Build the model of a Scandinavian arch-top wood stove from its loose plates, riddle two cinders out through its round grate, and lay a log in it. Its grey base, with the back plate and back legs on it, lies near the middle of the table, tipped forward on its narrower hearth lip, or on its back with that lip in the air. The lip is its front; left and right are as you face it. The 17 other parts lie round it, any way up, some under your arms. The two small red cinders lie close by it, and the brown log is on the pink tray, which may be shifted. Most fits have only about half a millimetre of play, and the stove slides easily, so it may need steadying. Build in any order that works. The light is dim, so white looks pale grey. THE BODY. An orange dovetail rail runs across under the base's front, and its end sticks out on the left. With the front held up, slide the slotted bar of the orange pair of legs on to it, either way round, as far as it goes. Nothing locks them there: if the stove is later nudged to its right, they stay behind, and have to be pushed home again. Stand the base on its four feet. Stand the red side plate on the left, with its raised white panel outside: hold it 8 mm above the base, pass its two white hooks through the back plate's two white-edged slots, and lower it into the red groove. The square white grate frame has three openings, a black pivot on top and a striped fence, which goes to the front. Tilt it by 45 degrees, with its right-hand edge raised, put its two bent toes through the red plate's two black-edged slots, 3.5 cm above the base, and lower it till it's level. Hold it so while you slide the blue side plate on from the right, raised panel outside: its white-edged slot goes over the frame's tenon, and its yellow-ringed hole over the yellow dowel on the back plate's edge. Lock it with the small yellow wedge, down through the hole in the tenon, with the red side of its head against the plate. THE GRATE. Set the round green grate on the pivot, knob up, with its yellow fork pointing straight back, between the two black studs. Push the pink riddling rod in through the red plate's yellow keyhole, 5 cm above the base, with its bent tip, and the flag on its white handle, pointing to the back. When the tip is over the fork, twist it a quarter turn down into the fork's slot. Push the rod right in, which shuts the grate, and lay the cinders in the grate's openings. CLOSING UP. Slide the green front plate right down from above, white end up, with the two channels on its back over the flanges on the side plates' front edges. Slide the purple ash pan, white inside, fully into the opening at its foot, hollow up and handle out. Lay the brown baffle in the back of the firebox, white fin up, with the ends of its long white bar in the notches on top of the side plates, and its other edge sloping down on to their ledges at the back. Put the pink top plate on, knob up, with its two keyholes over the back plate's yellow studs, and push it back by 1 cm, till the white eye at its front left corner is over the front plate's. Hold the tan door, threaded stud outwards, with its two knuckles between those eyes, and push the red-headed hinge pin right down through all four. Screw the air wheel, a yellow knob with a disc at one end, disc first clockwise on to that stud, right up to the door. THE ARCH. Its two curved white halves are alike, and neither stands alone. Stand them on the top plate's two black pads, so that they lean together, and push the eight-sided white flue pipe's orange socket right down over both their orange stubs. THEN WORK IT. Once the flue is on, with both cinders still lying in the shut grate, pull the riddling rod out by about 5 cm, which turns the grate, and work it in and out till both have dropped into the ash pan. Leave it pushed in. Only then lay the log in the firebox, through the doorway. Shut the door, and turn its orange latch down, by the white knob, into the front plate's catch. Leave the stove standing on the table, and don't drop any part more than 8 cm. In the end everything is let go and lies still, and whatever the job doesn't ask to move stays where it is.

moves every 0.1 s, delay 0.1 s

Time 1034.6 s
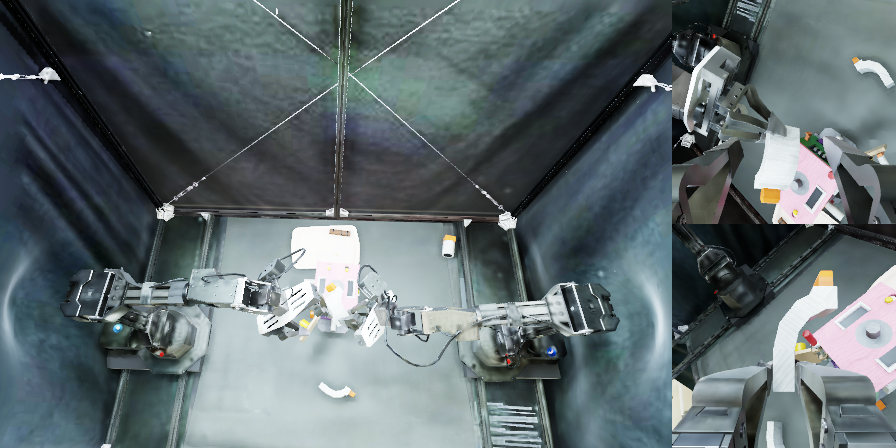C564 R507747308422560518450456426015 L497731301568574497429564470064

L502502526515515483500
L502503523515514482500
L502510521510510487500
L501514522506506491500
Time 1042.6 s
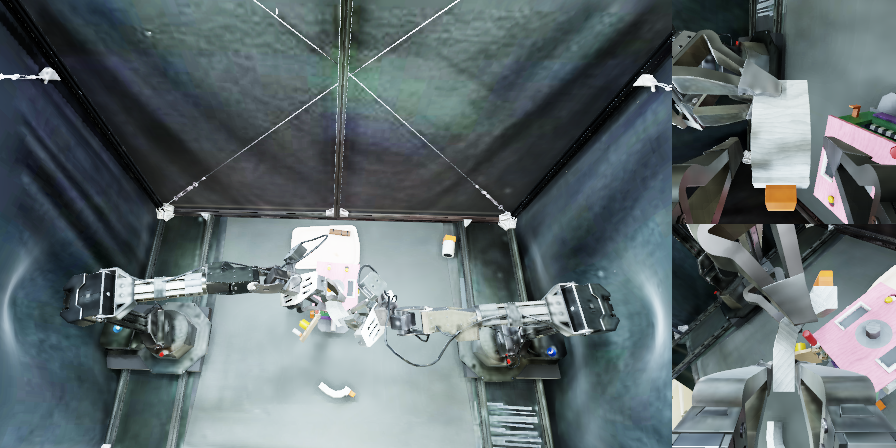C564 R507747308422560518450456426015 L507751316582557495443582497064

L502498498
L502498499
L502498499
L502498499
L502498499
L502499499
L502498499
L502498499
L502499499
L501499499
L501499499
L502498499
L501499499
L501499499500500500460
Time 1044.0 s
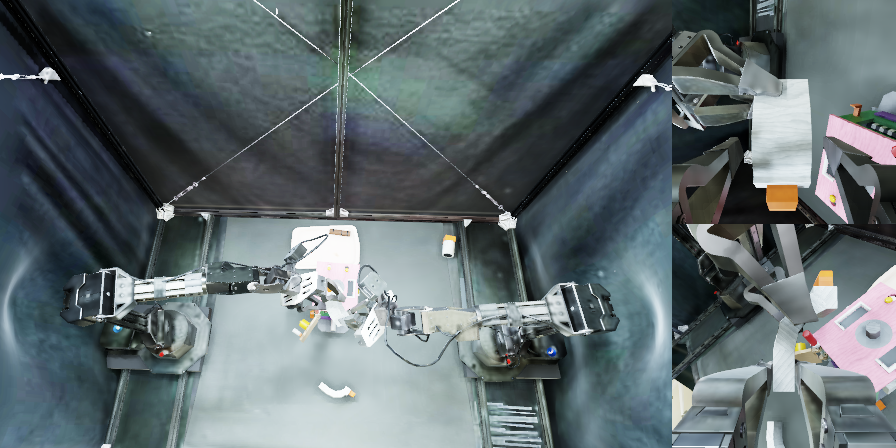C564 R507747308422560518450456426015 L507751316582556495443582498064

L501499499500500500460
L502499498500500500460
L501500499500500501460
L501500499500500500460
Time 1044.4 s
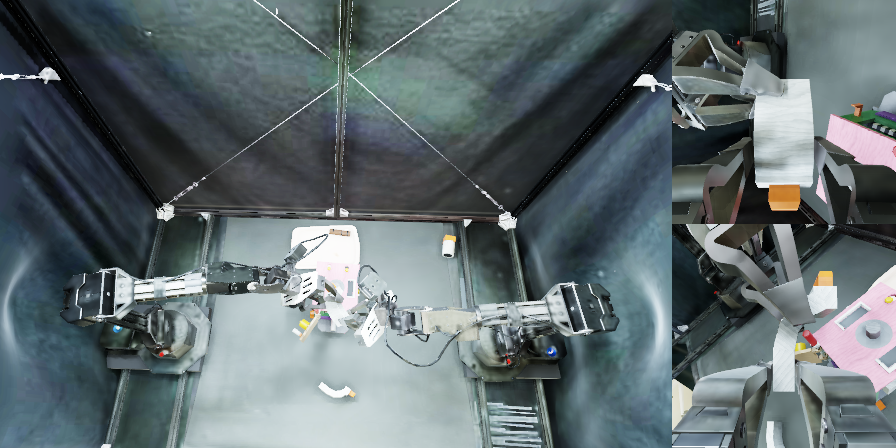C564 R507747308422560518450456426015 L507751316583556495444583498044

L501500498500500500460
L501500498
hold
hold
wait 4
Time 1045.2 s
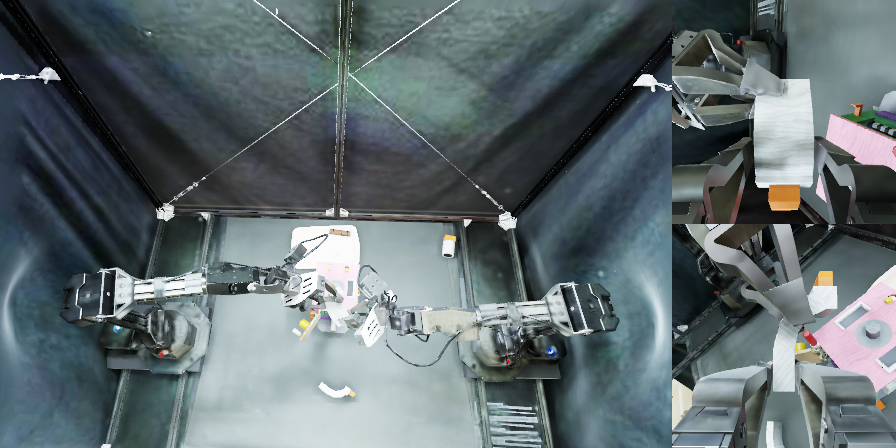C564 R507747308422560518450456426015 L507751316582556496444582498044

L501499498
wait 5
R500500500501500501518
R500501500501500500518
R500501500500500500514
